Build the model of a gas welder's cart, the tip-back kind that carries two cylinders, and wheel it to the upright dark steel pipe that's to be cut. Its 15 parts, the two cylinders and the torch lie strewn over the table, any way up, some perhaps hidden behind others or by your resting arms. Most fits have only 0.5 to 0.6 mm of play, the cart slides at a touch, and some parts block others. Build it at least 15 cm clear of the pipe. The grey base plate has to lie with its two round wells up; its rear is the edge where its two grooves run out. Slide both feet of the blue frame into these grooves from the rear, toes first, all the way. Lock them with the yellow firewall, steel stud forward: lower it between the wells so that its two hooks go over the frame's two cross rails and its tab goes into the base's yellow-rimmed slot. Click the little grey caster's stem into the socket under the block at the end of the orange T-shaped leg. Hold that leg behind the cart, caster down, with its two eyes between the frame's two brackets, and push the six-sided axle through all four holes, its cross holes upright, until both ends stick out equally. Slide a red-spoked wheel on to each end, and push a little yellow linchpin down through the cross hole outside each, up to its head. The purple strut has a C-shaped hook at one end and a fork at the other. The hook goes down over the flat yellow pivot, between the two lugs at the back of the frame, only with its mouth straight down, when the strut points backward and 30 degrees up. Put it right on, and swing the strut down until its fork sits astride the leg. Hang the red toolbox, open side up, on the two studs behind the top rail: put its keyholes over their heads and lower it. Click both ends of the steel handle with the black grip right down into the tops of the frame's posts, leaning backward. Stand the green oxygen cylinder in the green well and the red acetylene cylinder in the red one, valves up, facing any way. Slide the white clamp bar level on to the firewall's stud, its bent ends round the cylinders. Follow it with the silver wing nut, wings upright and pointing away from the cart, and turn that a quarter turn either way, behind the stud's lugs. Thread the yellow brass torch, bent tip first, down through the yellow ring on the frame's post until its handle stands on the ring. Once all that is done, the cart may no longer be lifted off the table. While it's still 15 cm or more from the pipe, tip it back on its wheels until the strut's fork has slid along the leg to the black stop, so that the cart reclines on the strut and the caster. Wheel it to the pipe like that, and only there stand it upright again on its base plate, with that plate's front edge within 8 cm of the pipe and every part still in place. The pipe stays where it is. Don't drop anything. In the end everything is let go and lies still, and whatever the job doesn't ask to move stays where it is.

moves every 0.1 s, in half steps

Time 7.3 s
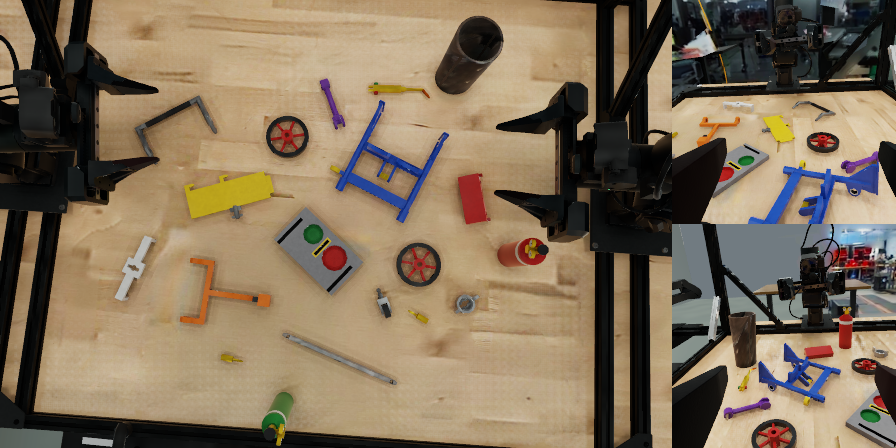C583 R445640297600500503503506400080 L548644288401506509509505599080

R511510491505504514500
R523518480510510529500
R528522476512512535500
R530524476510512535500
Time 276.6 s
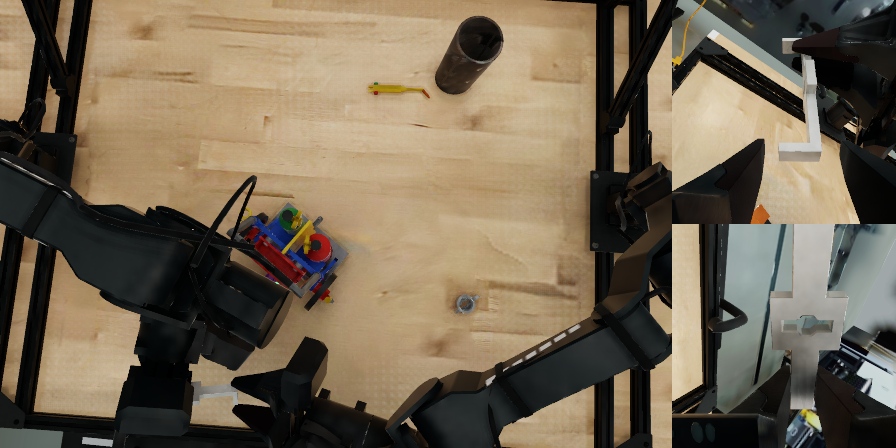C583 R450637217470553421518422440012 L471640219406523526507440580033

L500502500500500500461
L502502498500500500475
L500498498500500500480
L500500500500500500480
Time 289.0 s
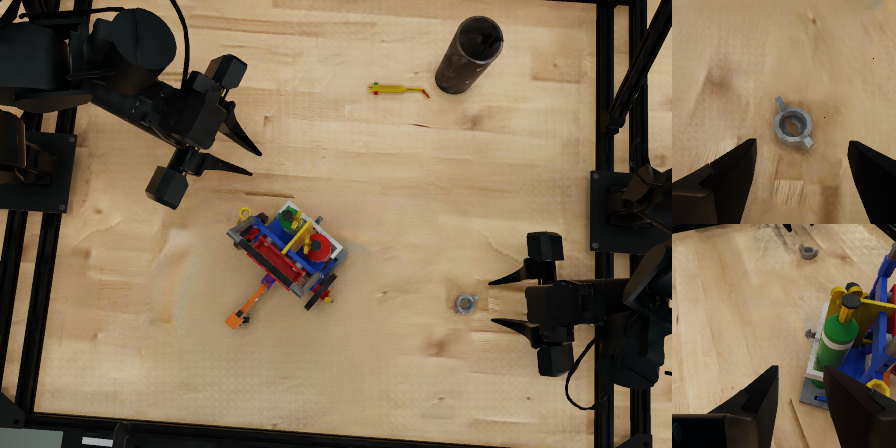C583 R474648286573559467459500409024 L556678243428570498496498600048

L516506497500492498500
L504506498
L496508498
L492508501
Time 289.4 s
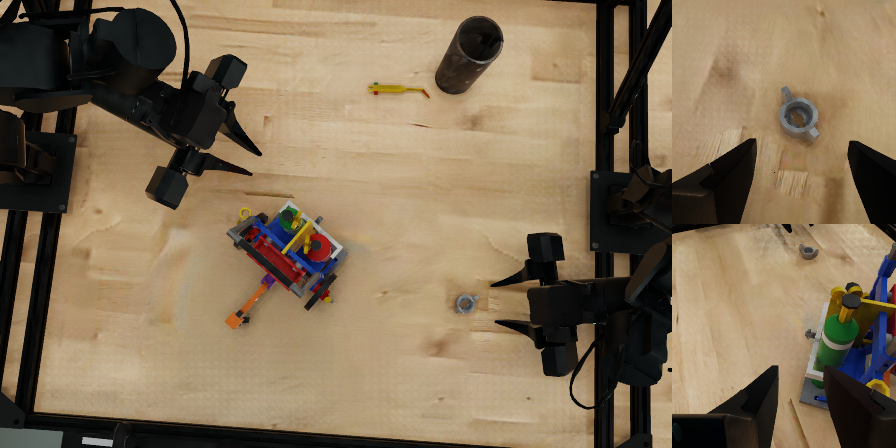C583 R474648286573559467459500409024 L557680243429570496492499600048

L492508501
L494508500
L492508501
L494508500
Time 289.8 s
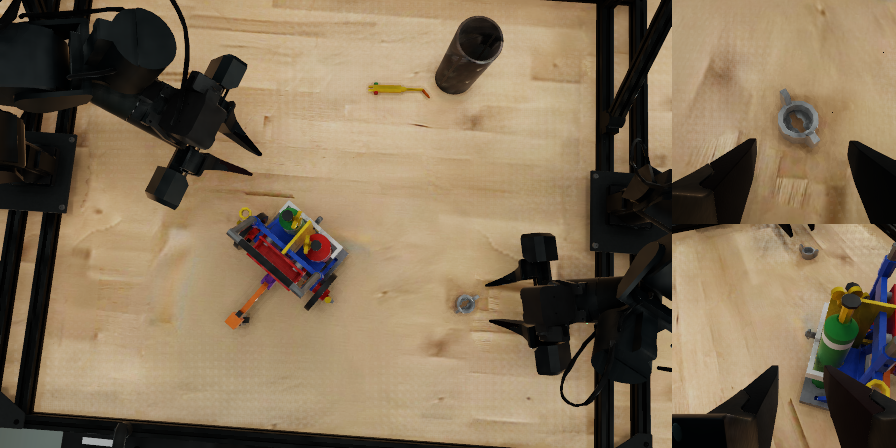C583 R474648286573559467459500409024 L555681243429570496493499600048

L496504498
hold
hold
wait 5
L490512499
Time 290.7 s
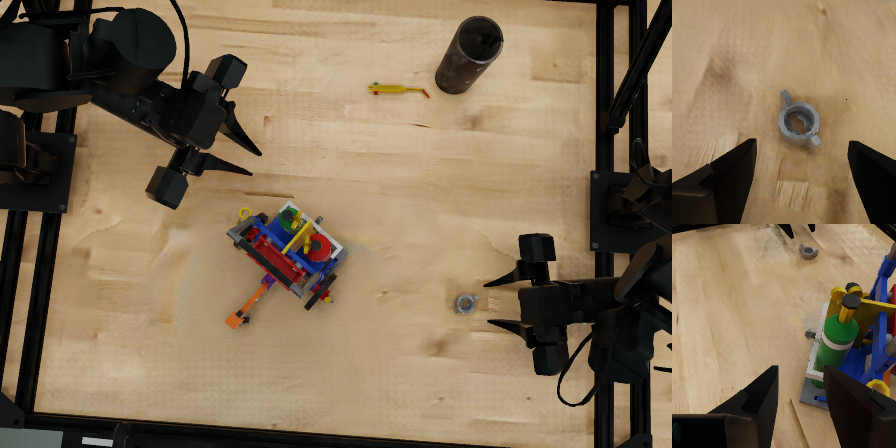C583 R474648286573559467459500409024 L555682242429570496492498600048

L480520499
L478520499
L482516499
L488512499
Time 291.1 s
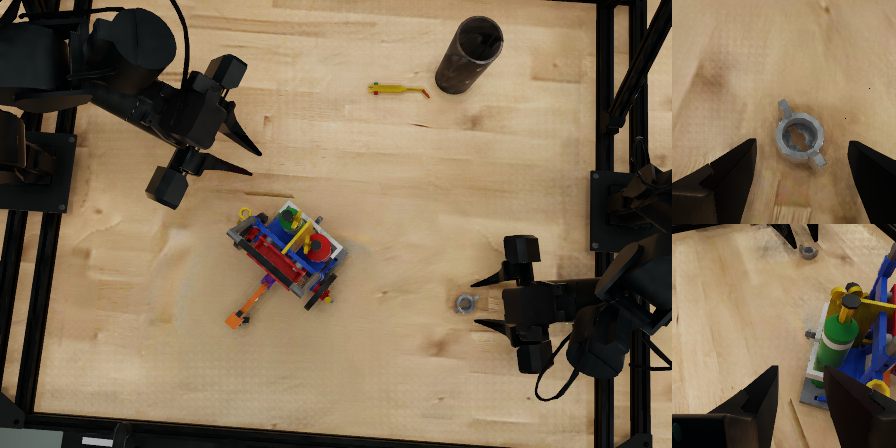C583 R474648286573559467459500409024 L551686242429570496493499600048

L492510499
L492510499
L492510499
L494508498
